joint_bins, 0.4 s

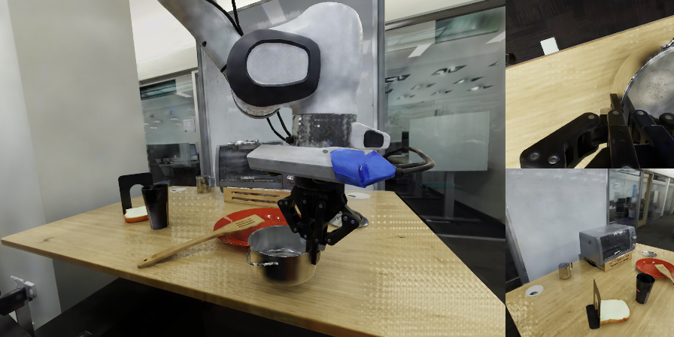R joints -27 26 -19 -118 20 138 -50, 403 -406 63, -1 10 -100, 19 98 9, 6. Camera 86 -478 250, 87 47 -13, 47 -88 -7

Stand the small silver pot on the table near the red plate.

126 134 131 129 131 132 126 0
